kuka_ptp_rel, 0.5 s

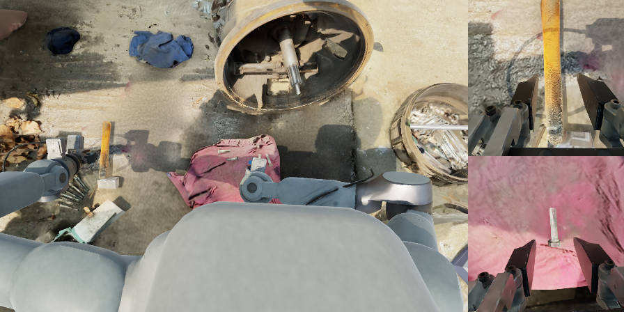R joints -29 65 -66 97 116 4 70, 238 -24 53, 12 -1 -99, -11 -99 -1, 38. L joints -15 -9 114 -88 -101 -5 -5, 333 537 121, 46 3 -89, 7 -100 0, 37. Camera 95 33 1187, 22 1 -97, 5 -100 0

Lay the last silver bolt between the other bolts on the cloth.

R: PTP_REL {A1 -1.16, A2 2.16, A3 -1.01, A4 -7.27, A5 -1.02, A6 -1.92, A7 -5.61}
R: GRIP(38.4)
L: GRIP(37.8)
